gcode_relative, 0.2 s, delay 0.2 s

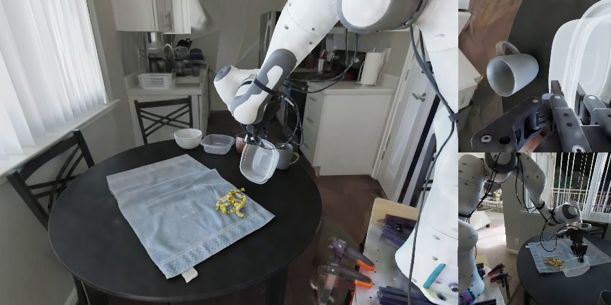R 554 -231 189, -20 -54 -82, 27 77 -58, 15. Camera 170 598 567, 50 -76 -42, -83 -55 0

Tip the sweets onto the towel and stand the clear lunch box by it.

G91 G1 X-14.5 Y-16.0 Z-14.8 A8.6 B-3.9 C-4.2 S0.0
